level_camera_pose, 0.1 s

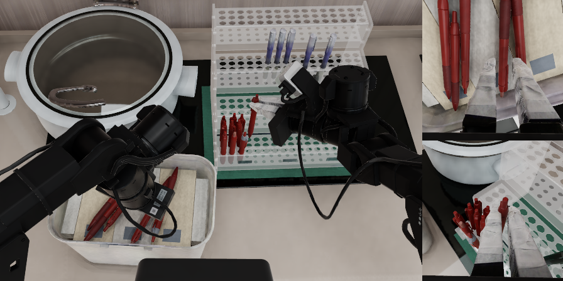R 91 660 475, -74 37 57, 61 0 79, 9. L -93 686 296, 9 98 19, 90 0 -43, 18. Camera 854, 1 86 52, 100 -2 0
R523665369426537557561500579009 L477672324509598519590500457018

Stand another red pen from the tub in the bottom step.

R523669369427537557561501579000 L477677324508598517590500457018
